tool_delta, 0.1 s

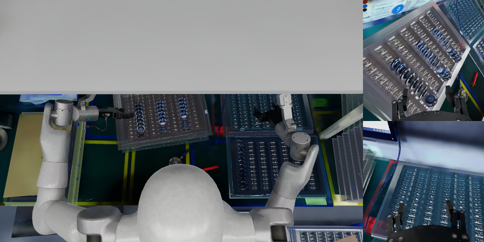R 334 1052 427, -22 58 79, 96 0 27, 71. L -240 1054 410, 69 67 27, 69 -51 -51, 65. Camera 1222, -1 94 33, 100 1 0

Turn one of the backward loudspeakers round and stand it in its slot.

L491517519511495488499
